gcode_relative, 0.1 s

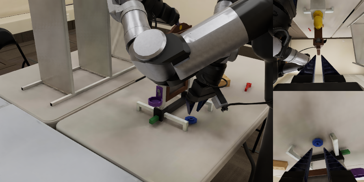R 274 22 55, 20 -6 -98, 30 95 1, 40. L 381 27 371, 0 -84 -54, 100 0 0, 20. Camera -206 912 640, 58 -68 -45, -76 -65 0

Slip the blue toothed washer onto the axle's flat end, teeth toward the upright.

T1 G91 G1 X0.1 Y-0.2 Z-3.7 A-0.2 B0.0 C0.1 S64.3
T2 G91 G1 X0.0 Y0.0 Z0.0 A0.0 B0.0 C0.0 S20.5
